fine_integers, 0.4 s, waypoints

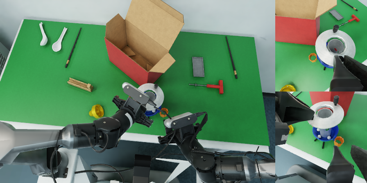R 147 -105 162, 68 34 -65, 40 -91 -6, 29. L 198 -2 191, 60 -39 -70, -54 -84 0, 13. Camera -30 1 861, 38 2 -93, 7 -100 0
14700,-10545,16224,-26194,-5152,-11798,2919,19810,-182,19132,25984,-7676,11002,1275

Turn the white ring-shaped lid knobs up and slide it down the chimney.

15320,-11505,16229,-26525,-5164,-12367,3038,19675,-284,14718,26019,-7821,10892,0
